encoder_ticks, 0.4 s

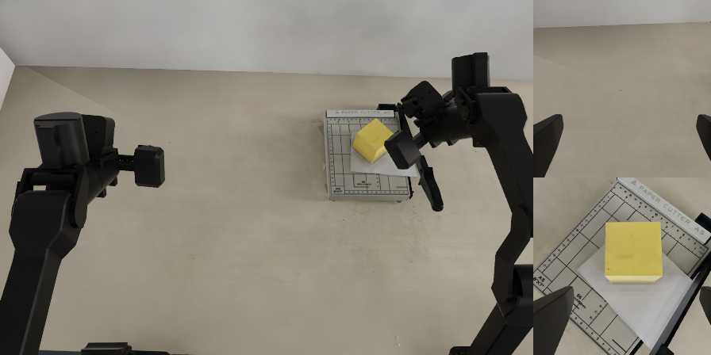R joints 2 113 101 -55 -20 -35, 461 -219 134, 35 36 -87, 67 -74 -4, 82. L joints 2 70 64 -36 5 4, 359 299 231, 74 -6 -67, -7 -100 1, 86. Camera 7 34 903, 41 2 -91, 4 -100 -1
2076,3335,3199,1418,1817,1650,82,2075,2847,2774,1643,2108,2094,86

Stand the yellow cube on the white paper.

done
